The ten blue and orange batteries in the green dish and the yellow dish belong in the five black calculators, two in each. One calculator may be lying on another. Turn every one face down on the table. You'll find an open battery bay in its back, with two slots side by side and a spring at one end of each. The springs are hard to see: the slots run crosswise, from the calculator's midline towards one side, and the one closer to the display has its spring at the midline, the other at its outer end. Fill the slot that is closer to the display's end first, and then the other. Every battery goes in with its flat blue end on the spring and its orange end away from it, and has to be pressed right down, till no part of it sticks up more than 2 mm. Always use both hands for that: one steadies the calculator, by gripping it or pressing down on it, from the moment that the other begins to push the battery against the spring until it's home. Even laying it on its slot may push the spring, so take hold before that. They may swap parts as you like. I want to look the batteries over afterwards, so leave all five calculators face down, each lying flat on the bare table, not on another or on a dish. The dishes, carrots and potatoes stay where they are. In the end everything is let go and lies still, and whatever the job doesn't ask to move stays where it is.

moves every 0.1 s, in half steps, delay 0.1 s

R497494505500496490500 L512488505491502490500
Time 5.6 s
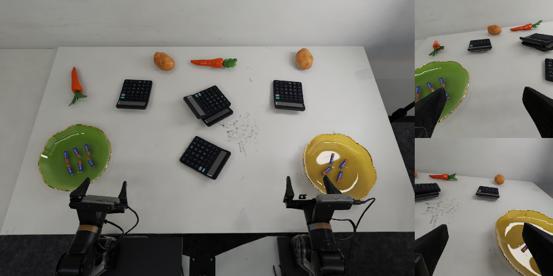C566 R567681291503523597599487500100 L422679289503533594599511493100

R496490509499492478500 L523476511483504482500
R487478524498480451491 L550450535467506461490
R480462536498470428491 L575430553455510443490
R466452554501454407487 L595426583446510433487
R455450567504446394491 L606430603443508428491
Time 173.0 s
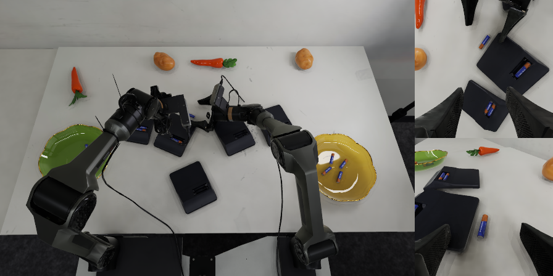C566 R483709360409535523525500597094 L461675340512589544534538414054

R505466505 L412460386514408431500
R505468505 L414474379513408427500
R505468505 L424494385513412429500
R505466505 L432506393514418431500
R503472503 L450512424511436446500
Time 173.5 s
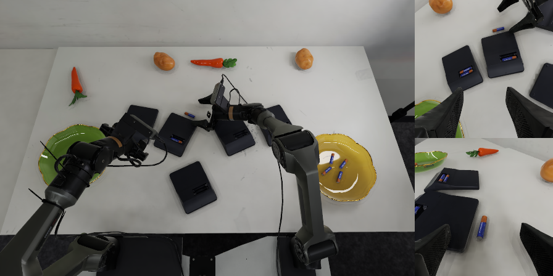C566 R483708361409535524525500597094 L443668318517579559585519450054

R502480500 L464512447510452458500
R500492498 L482504476508472475500
R499496496 L492500492507486486500
R500498498 L496498501504492493500
L497498503503494495500
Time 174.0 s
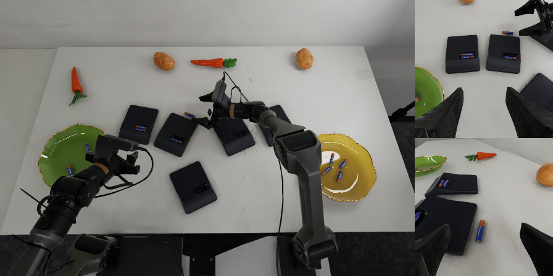C566 R484705361409534524526500597094 L437669309517573566596502473054

L499498502503496495500
L497498503503496495500
hold
hold
hold
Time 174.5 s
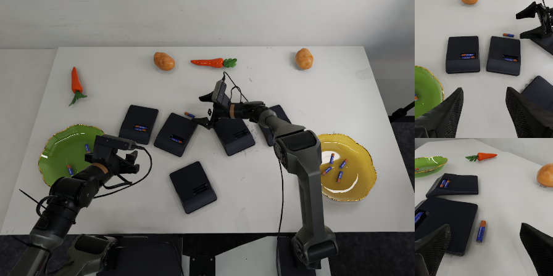C566 R484705361409533524526500597094 L437669309517572567597500475054

hold
hold
R496508501 L508496515500510508500
R492516502 L515492527498518515500
R486530503 L536484561496538532500
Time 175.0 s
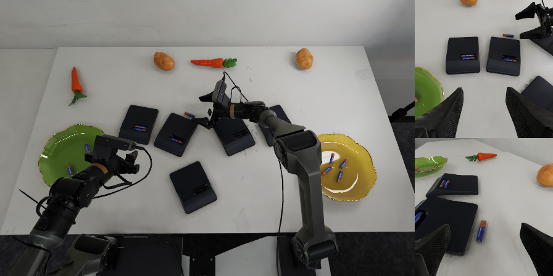C566 R484705361409533524526500597094 L437669310518572568596501473054

R479546505 L553478588493556545500
R481550505 L571490610490574560500
R482546502 L580502620488584569500
R488538501 L588524620489588571500
R492532502 L589540616488588569500
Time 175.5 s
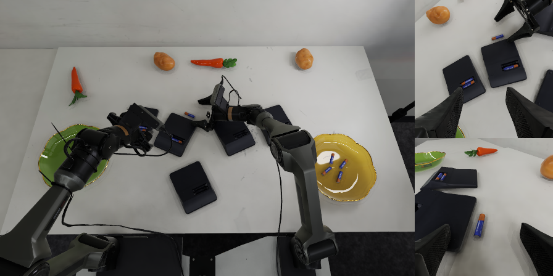C566 R482712361409533524525501597094 L451668330519581556572527436054

R496526501 L590562605487586565500
R496528499 L592576596487586563500
R496526499 L591592584486586559500
R495526497 L591604574485586557500
R497526497 L580606556486578553500
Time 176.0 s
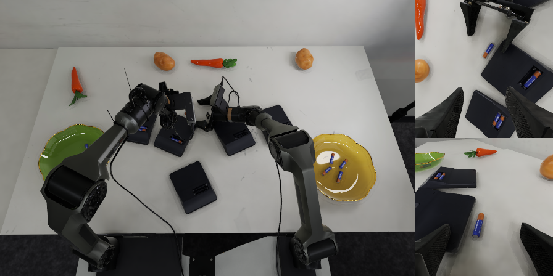C566 R482713362408532524526501597094 L471684351511591540508539408054

R497526497 L573604544487572549500
R497526497 L552580526491554537500
R495526495 L534560514493540529500
R497526497 L516530504496522517500
R500524498 L504510499496510509500
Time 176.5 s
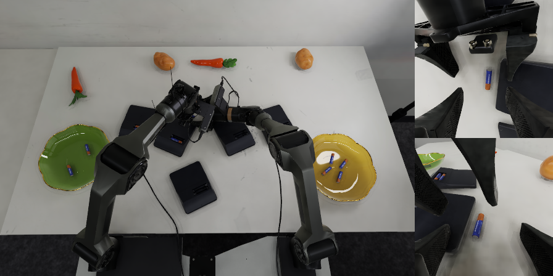C566 R482712362408531525526501597094 L483703358503595530461529413054

R500522498 L500500498497504505500
R499520496 L499500496
R499518496 L497502497
R501518496 L497502495
R499518496 L497502495
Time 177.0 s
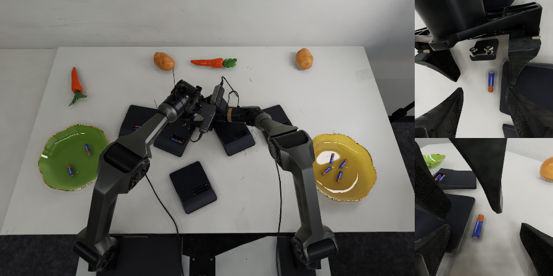C566 R482712362408530524526500597094 L484703358502595530458528414054

R499518496
R501518496
R501518496
R501518496
R501520496
R501518496
R500518494
R501518496 L493486496501492496500
R501520496 L484472492504484491500
R501518496 L462442479505464480500
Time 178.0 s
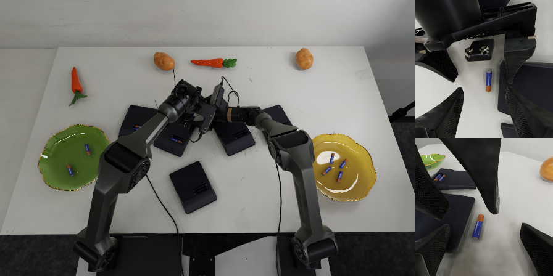C566 R482712362408530524526500597094 L483703357501596529458527413054

R501518496 L443418469509446469500
R501518496 L425398457512428458500
R501518496 L416390445514418449500
R501518496 L412396427515414443500
R501518496 L409406416515412438500
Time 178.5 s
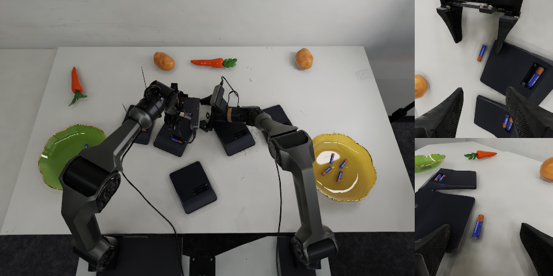C566 R482712362408530524526500597094 L470685349507593537500537407054

R501518496 L409424401515410435500
R501518496 L410438395512408433500
R501518496 L412460386513408429500
R501518496 L415474381513408427500
R501518496 L424494385513414429500
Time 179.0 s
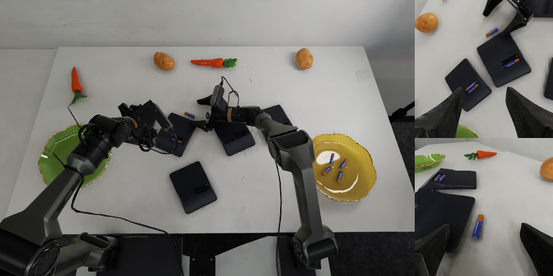C566 R482712362408530524526500597094 L449669326516582554572528436054

R501520496 L432506393512418433500
R501518496 L451512421511436446500
R501518496 L466512445510452456500
R501518496 L481504474508472473500
R501518496 L492500492504484484500
